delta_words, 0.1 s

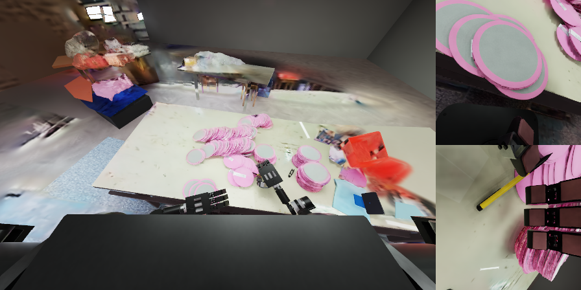R 336 883 460, -76 51 41, 40 -14 91, 30, tips -22 93 160, -35 120 149, -40 142 127, -36 162 102. L -59 868 196, 61 64 -48, -52 -14 -84, 117, tips -32 -93 163, 55 -218 212, 50 -243 185, 46 -260 152. Base. Camera 932, 0 76 65, 100 0 0

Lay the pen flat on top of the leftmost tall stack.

R down 2 away 2 close 1t500500500i500501501m500501501r500500500 L right 0 tipaway 0 close 1t501500501m500500500r501500500 B500500500
